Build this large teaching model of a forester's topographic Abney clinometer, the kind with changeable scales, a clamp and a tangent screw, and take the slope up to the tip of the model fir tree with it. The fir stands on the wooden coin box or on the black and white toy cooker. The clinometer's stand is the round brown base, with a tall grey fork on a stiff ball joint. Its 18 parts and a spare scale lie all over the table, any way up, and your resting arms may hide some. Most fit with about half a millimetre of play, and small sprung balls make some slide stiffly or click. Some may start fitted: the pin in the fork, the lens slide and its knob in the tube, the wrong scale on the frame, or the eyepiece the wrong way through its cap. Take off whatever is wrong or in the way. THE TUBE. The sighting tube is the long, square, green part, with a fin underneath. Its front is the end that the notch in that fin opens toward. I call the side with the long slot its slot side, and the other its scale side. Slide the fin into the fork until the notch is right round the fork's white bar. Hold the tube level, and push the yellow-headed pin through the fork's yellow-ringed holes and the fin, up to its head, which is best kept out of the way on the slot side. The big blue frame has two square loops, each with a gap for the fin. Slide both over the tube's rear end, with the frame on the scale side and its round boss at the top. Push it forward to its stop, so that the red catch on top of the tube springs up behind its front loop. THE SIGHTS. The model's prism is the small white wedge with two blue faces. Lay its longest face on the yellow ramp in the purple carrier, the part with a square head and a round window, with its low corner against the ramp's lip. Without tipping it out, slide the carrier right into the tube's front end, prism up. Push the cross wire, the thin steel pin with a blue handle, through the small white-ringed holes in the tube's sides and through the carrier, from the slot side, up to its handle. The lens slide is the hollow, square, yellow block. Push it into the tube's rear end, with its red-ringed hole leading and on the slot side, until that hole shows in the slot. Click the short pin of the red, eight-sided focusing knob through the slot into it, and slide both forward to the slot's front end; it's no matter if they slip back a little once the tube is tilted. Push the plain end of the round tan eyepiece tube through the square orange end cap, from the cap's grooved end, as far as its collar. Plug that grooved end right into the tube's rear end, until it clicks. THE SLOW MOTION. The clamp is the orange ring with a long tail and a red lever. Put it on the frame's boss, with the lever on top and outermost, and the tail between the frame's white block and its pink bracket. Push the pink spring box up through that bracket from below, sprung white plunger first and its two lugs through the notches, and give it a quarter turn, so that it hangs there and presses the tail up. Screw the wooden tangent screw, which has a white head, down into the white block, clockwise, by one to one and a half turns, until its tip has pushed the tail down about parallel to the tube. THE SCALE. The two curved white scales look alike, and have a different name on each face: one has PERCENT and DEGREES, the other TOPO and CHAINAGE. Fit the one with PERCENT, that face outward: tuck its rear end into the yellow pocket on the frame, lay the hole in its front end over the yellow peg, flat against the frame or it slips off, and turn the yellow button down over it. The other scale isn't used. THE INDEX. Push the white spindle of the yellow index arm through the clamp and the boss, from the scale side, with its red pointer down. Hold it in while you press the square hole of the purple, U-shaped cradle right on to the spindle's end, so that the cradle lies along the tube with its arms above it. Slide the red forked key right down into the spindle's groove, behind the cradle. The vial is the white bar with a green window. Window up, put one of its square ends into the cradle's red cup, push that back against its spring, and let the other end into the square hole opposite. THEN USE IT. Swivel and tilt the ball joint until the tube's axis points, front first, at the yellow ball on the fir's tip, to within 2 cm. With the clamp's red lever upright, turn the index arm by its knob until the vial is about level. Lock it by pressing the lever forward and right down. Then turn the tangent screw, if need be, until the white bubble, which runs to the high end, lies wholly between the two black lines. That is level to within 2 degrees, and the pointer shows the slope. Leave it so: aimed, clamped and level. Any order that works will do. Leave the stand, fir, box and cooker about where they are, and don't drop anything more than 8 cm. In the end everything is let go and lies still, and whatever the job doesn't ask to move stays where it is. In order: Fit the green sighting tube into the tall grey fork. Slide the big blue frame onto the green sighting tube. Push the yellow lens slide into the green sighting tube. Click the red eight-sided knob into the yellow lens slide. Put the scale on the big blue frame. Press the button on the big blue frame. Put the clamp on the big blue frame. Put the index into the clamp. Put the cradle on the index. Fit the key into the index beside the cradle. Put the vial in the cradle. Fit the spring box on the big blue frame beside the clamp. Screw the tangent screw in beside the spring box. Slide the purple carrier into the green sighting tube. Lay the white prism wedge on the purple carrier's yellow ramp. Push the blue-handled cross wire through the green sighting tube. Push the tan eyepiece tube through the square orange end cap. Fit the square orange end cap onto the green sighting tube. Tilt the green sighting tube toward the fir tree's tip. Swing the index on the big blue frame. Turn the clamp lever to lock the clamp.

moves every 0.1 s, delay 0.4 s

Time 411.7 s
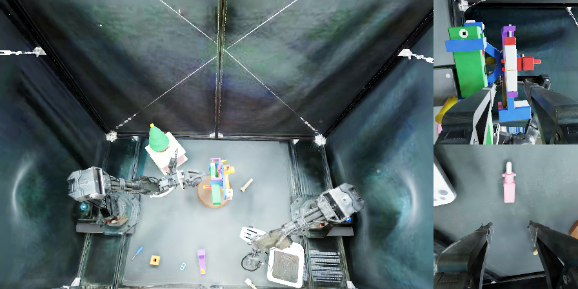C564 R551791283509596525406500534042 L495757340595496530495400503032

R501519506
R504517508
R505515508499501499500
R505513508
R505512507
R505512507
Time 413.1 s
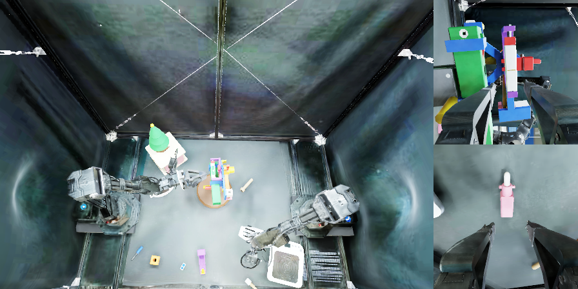C564 R550801285507597522405499532037 L495757340595496530495400503032

R502501502
hold
hold
hold
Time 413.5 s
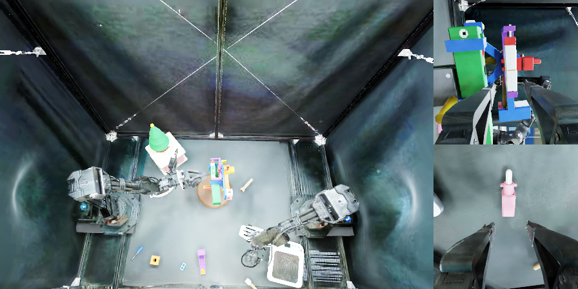C564 R551801286508597522406500533037 L495757340595496530495400503032

R500508501
R501514503499501499500
R501517504
R501516504
R502514502
R501512502
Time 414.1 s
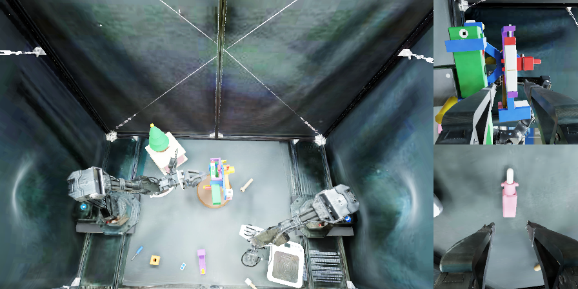C564 R551803287508597522406500533037 L495757340595496530495400503032

R501510502501499500500
R502509502
R502508502
R502509502
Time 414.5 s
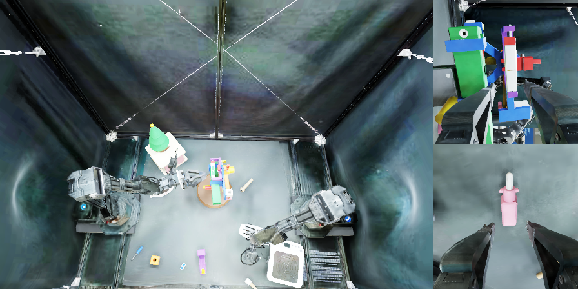C564 R552808288509597521406501534037 L495757340595496530495400503032

R502508501
R502506501
R501503501
R501502501
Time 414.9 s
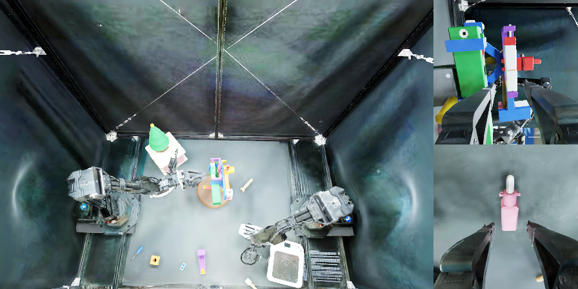C564 R552810288508597522405501532037 L495757340595496530495400503032

R502502501
R501502501500501499492
R501501501500501500492
hold
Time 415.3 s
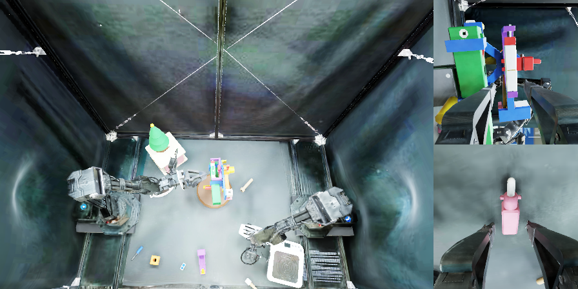C564 R552811288508597522405501532037 L495757340595496530495400503032

hold
hold
hold
R500500499500500500487
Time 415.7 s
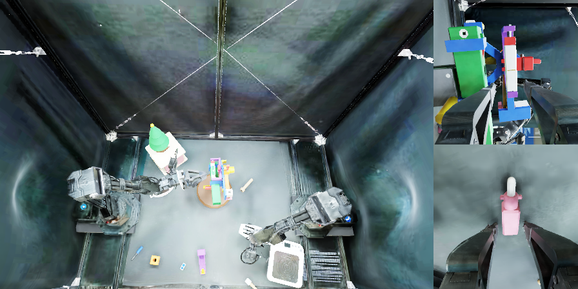C564 R552812289509597522406501533029 L495757340595496530495400503032

R500500500500500500487
R500500499500500500493
hold
hold
hold
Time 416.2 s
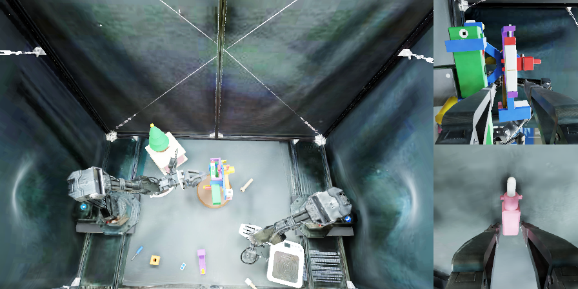C564 R552812289509597522406501533018 L495757340595496530495400503032

R500500499500500500483
R500500500500499500483
R499500499500499500484
R500500500500499500484
R500500499500500500484
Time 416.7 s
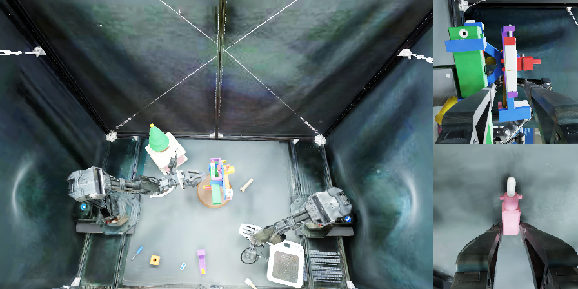C564 R552812289509597522406501534017 L495757340595496530495400503032

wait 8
R500491500
R500482500
R497476507497505508490
R492472513495509516490
R493478522492515524490
R495484528490519529490
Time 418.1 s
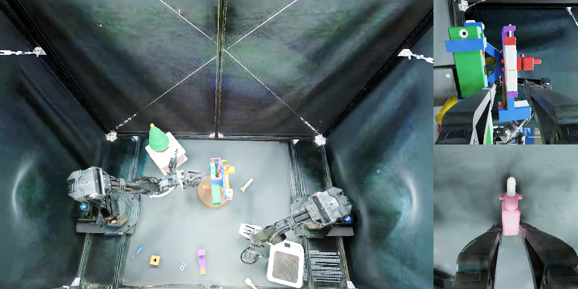C564 R553810289510597523406502534017 L495757340595496530495400503032

R491488527488520531490
R487490524487519531490
R472491521486519531490
R458492518485520530490
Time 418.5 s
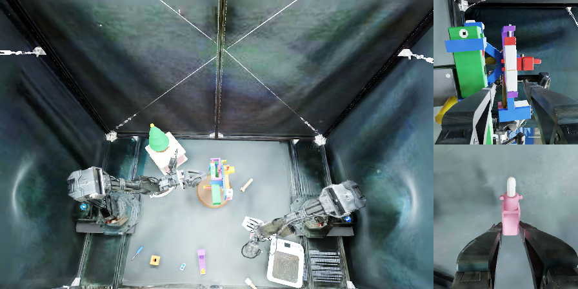C564 R551803295488598514414483548017 L495757340595496530495400503032

R453490517483519529490
R454489517481517529490
R458484518480516529490
R462481518478515528490
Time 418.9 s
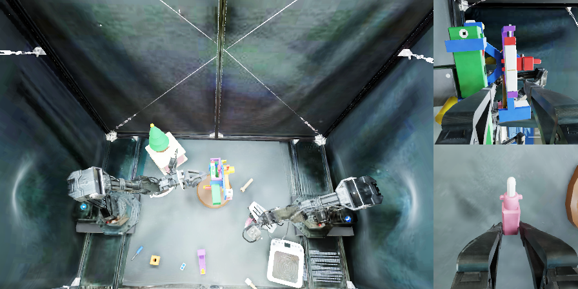C564 R542799302454589505440465572017 L495757340595496530495400503032

R468476518477513528490
R473472518476511528490
R480470518476509527490
R486468518476507526490
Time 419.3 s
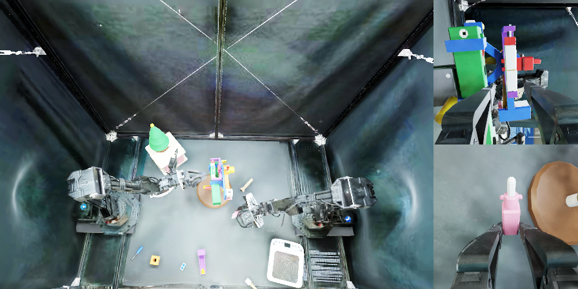C564 R526794307427568497468470590017 L495757340595496530495400503032

R492471515480505521490
R497475512484503516490
R500478506491501509490
R502478504496501504490
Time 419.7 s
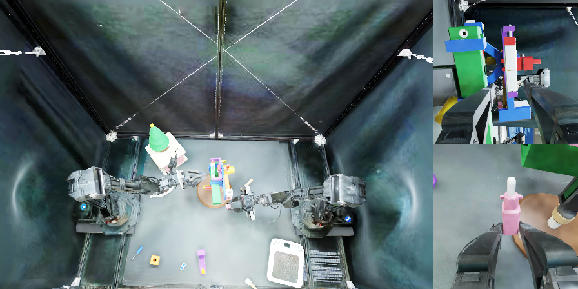C564 R517784313408538491486492599017 L495757340595496530495400503032

R502484502
R501490503
R500495504
R500495504
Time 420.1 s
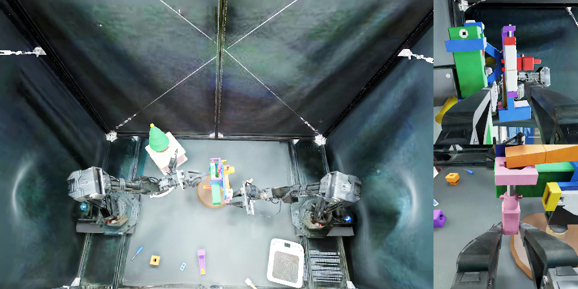C564 R516776315404525488489504599017 L495757340595496530495400503032

R500495503
R500495504
R500496503
R500497502
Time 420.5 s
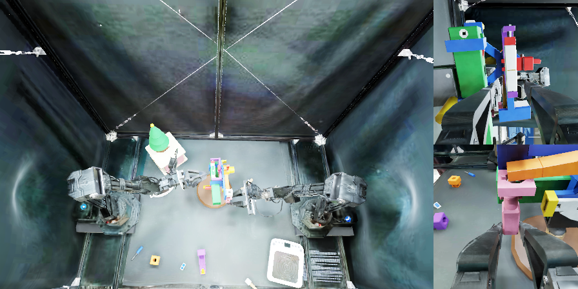C564 R516775315404525488489504599017 L495757340595496530495400503032

hold
hold
hold
hold
